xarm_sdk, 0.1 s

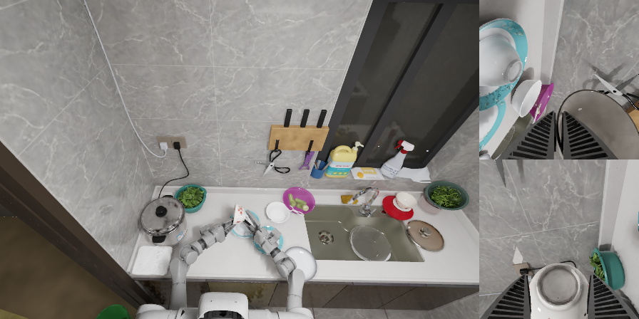R 578 -85 239, 80 60 4, -6 15 -99, 82. L 579 -25 197, 68 -71 -18, 38 14 91, 8. Camera -116 -33 1420, 70 -1 -71, 1 -100 2
right.set_servo_cartesian([578.3, -84.9, 239.4, -87.7, 9.2, -52.9])
right.set_gripper_position(582)
left.set_servo_cartesian([579.4, -25.1, 197.4, 100.9, 21.7, 47.7])
left.set_gripper_position(60)

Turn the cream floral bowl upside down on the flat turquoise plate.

right.set_servo_cartesian([581.6, -76.9, 241.3, -87.7, 9.1, -52.9])
right.set_gripper_position(298)
left.set_servo_cartesian([579.5, -25.1, 197.8, 100.9, 21.7, 47.6])
left.set_gripper_position(0)
